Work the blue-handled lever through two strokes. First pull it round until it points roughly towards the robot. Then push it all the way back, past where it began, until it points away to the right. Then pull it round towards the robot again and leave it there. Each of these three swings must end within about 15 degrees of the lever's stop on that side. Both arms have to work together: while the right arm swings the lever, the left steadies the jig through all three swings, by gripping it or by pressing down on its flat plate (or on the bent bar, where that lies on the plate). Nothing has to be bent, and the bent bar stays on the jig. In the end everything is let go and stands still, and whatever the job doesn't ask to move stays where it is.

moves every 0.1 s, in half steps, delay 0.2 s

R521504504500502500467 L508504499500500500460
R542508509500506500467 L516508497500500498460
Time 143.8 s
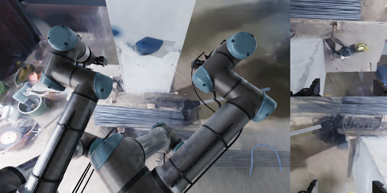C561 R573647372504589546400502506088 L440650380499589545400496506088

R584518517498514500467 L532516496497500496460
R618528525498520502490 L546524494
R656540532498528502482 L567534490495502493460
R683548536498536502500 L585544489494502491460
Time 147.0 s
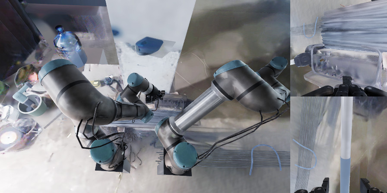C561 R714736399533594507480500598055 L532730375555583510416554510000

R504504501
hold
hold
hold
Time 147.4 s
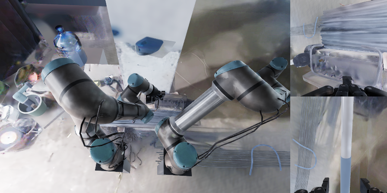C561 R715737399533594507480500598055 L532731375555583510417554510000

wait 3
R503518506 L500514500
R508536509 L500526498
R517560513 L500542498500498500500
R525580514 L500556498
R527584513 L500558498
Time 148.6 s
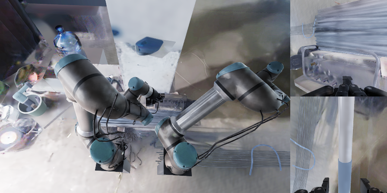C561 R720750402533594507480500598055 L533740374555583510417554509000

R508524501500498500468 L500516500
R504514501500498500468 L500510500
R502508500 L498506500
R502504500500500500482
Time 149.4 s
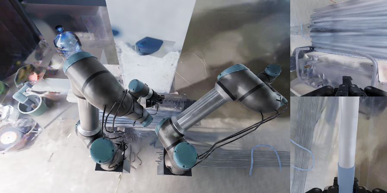C561 R721754402533594507479500598023 L532743374555583510416554509000

hold
L500502502
L500504500
L502506500
L502506500
L502506500
L502506500
L500506500
L500504500
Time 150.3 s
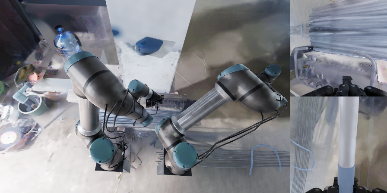C561 R721754402533594507479500598023 L532744375555583510416554509000

L500504500
L500506498
L500506498
L500504498
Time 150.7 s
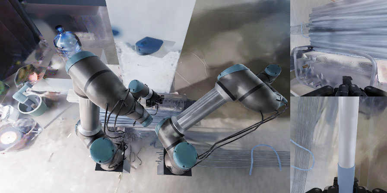C561 R721754402533594507479500598023 L532744375555583510417554509000

L500504498
L498504498
L498504498
L498504498
L498504498
L498504498
L498504498
R503498483500504500500 L498504498
R506498464500508500500 L498504498
R512498423500516500500 L497504496
R520500385500524500500 L497504496
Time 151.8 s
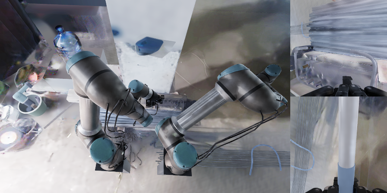C561 R721754400533594507480500598023 L533744375555583510417555509000

R519500336500532500500 L498504498
R518500299500540500500 L498504498
R509500271500546500500 L498504498
R500500256500550500500 L498504498
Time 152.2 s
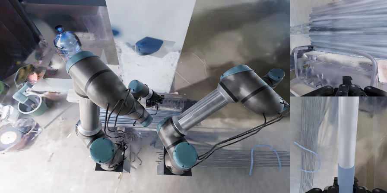C561 R724754383534594503492500600023 L533744375555583510417555509000

R487500248500552500500 L498504498
R476500244500552500500 L498504498
R460500245500552500500 L498504498
R448500247500552500500 L498504498
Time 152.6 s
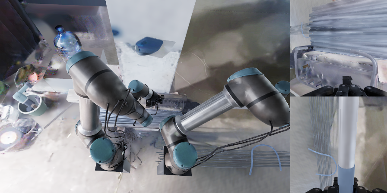C561 R723754357533594497510500599023 L533744375555583510417555509000

R432500250500552500500 L497504496
R421500254498552500500 L498504498
R405500259498552500500 L498504498
R394500265498552500500 L498504498
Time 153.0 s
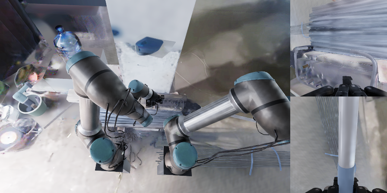C561 R716754323531594489534500594023 L533744375555583510417555509000

R381500272500552500500 L498504498
R370500278500552500500 L498504498
R357500286500552500500 L498504498
R346500292500552500500 L498504498
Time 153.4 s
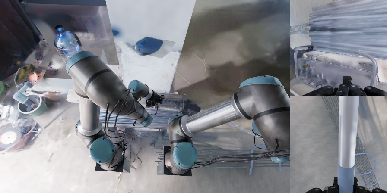C561 R702754296528594482553500585023 L533744375555583510417555509000

R334500303500552500500 L498504498
R325500310500552500500 L497504496
R313500323500552500500 L497504496
R305500332500552500500 L498504498
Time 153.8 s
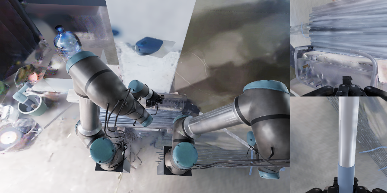C561 R686754274524594477568500573023 L533744375555583510417555509000

R313500353500548500500 L498504498
R320500372500544500500 L498504498
R352500401500536500500 L498504498
R379500427500528500500 L498504498
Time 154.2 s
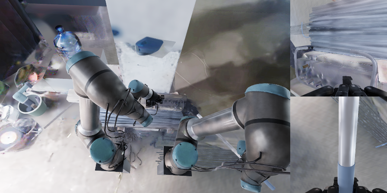C561 R661754252518594472583500556023 L533744375555583510417555509000

R434500461500516500500 L498506498
R482500489500504500500 L498506498
R539500525500490500500 L498506498
R583500554500480500500 L498504498
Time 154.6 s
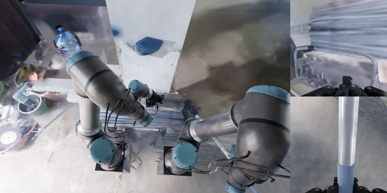C561 R651754246516594471587500549023 L533744375555583510417555509000

R628500588500468500500 L497504496
R659502615500462500500 L497504496
R676502641500456500500 L497504496
R683502658500452500500 L497504496
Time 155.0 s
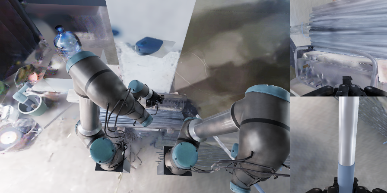C561 R665753255520594473581500559023 L533744375556583510417555509000

R680502675500450500500 L497504496
R674502686500450500500 L497504496
R664502696500450500500 L497504496
R655502705500448500500 L497504496
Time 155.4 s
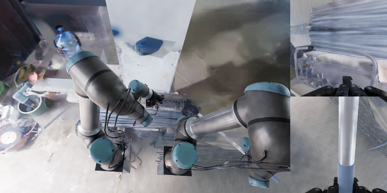C561 R684753271524594477570500572023 L533744375556583510417555509000

R643502714500448500500 L497504496
R632504720500448500500 L498504498
R619504728500448500500 L498504498
R608504734500450500500 L498504498
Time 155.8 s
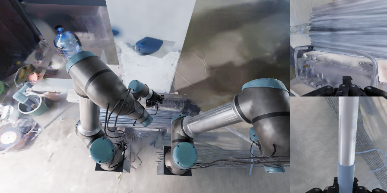C561 R705753299529594483550500586023 L533744375555583510417555509000

R594504739500450500500 L497504496
R583504743500450500500 L497504496
R568502748498448500500 L497504496
R556502752498448500500 L497504496
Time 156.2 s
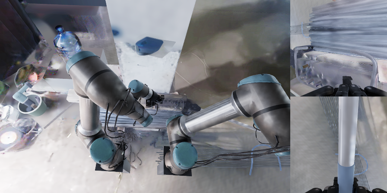C561 R716753323532594489534500594023 L533744375555583510417555509000

R542502755498448502500 L497504496
R531504757500448502500 L497504496
R514504758500448502500 L498504498
R502504758500448500500 L498504498
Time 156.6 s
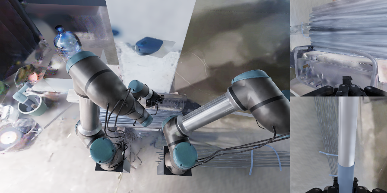C561 R723753357534594496510500599023 L533744375555583510417555509000

R486504757500448500500 L498504498
R476504757500450500500 L497504496
R459504754500450500500 L497504496
R448504751500450500500 L497502496
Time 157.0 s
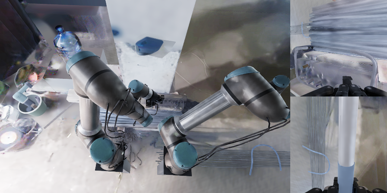C561 R723753388534594504489500599023 L533744375555583510417555509000

R433504748500448500500 L497502496
R421504746500448500500 L497502496
R406504741500448500500 L500502498
R395504737500448500500 L500504498
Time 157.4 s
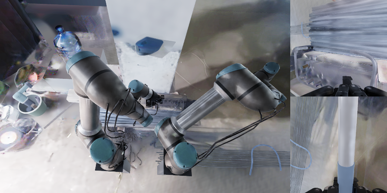C561 R718753414533594510471500596023 L533744375555583510417555509000

R381504729500448500500 L500504498
R372504723500448500500 L500504498
R358504715498448500500 L500504498
R349504708498450500500 L500504498
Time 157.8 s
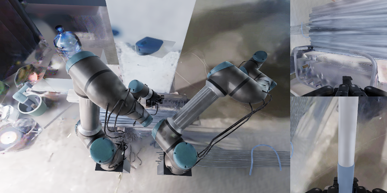C561 R705753442530594517451500587023 L533744375555583510417555509000

R347504688498452500500 L500504498
R350504672500456500500 L500504498
R365504640500462500500 L500504498
R381502617500466500500 L500504498
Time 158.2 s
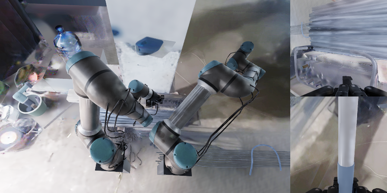C561 R686753469525594523432501574023 L533744375555583510417555509000

R408504586500474500500 L500504498
R430504562500482502500 L500502498
R456506538500488502500
R473506521500494502500
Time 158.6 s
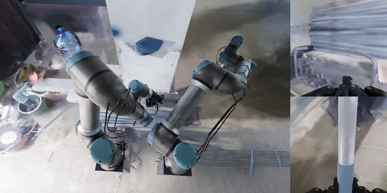C561 R675753480523594525425500566023 L533744375555583510417555509000

R486506511
R491506506
R494506503
R496506501
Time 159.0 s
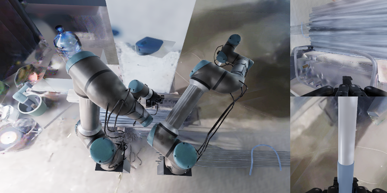C561 R672753483522594526423500564023 L533744375555583510417555509000

R498506500
R498504500
hold
hold
hold
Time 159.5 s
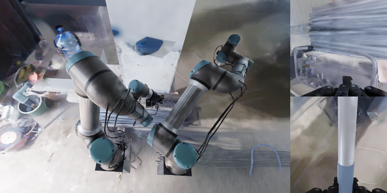C561 R671754483521594526423500564023 L533744375555583510417555509000

R516500487500504498500
R530502474500506498500
R559502446500514498500
R586500423500522500500
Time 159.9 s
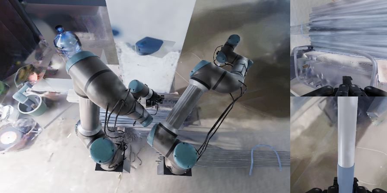C561 R671754482521594526423500564023 L533744375555583510417555509000

R614494392500530500500
R634492364500538500500
R644492340500542500500
R647492325500546500500 L500502498
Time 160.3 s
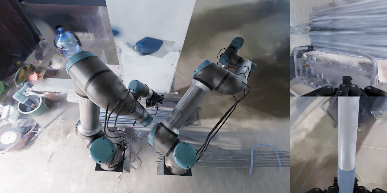C561 R682755473524594523430500571023 L533744375555583510417555509000

R642492311500546498500 L500502498
R637494304502548498500 L500502498
R625494294502548498500 L500502498
R616494290502548498500 L500502498
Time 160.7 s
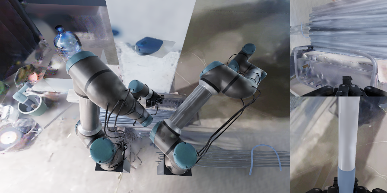C561 R699755452527594518444500583023 L533744375555583510417555509000

R605492282500548500500 L500504498
R596492277500548500500 L500504498
R583492273500548500500 L500504498
R572492269500548500500 L500502498
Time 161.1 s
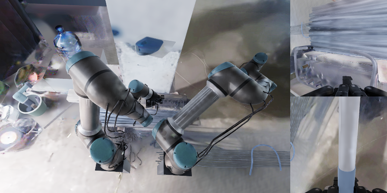C561 R714755423531594512464500593023 L533744375555583510417555509000

R559494268500548498500 L500502498
R549494265500548498500 L500502498
R536494262500548498500 L500504498
R525494260500548498500 L500504498
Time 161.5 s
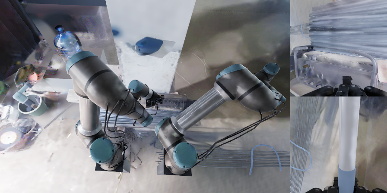C561 R721755399532594506481500598023 L533744375555583510417555509000

R511494260502548498500 L500504498
R501494260502548500500 L500504498
R487494260502548500500 L500504498
R477494260500548500500 L497504496
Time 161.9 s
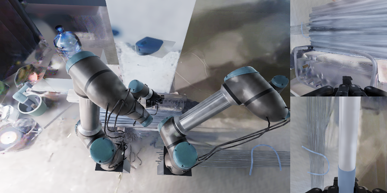C561 R724755370533594499501500600023 L533744375555583510417555509000

R463494263500548500500 L497504496
R453494265500548498500 L497502496
R439494267500548498500 L497504496
R430494271500548498500 L500504498
